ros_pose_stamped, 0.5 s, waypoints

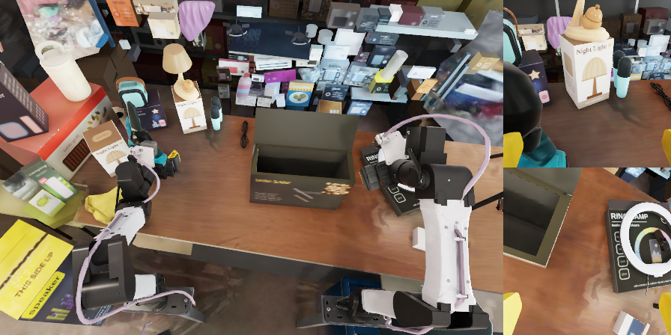R 318 -323 347, 61 -8 -79, 27 -91 30, 94. L 423 352 211, 98 -12 -17, -12 -99 1, 94. Camera -87 32 956, 53 1 -85, 5 -100 2
right_pose: {position: {x: 0.3180, y: -0.3229, z: 0.3471}, orientation: {x: 0.929, y: 0.180, z: 0.307, w: 0.104}}
right_gripper: {position: 0.0939}
left_pose: {position: {x: 0.4233, y: 0.3516, z: 0.2109}, orientation: {x: 0.762, y: -0.040, z: 0.645, w: 0.042}}
left_gripper: {position: 0.0940}

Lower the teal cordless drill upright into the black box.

right_pose: {position: {x: 0.3181, y: -0.3226, z: 0.3471}, orientation: {x: 0.929, y: 0.180, z: 0.307, w: 0.103}}
left_pose: {position: {x: 0.4042, y: 0.3765, z: 0.2126}, orientation: {x: 0.765, y: -0.037, z: 0.642, w: 0.038}}
